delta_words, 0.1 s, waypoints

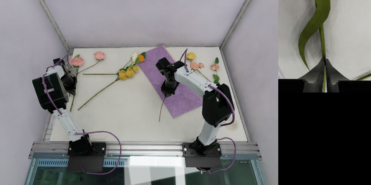R 142 845 458, 10 98 17, -85 0 53, 4. L -437 928 523, 1 99 16, 100 -1 -1, 4. Camera 950, -2 87 49, 100 2 0

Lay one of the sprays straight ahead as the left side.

R away 1 tipaway 0 close 4 L down 2 near 1 cw 1 close 4
